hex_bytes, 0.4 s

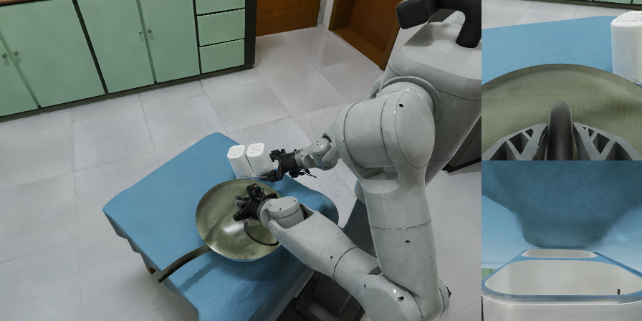R 79 940 864, -85 50 17, -19 0 -98, 76. L 5 839 628, -45 58 68, 83 0 56, 16. Camera 1002, 0 72 69, 100 0 0

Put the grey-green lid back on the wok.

87C8018047FA8647FE1E07E07FE823800800800FFF
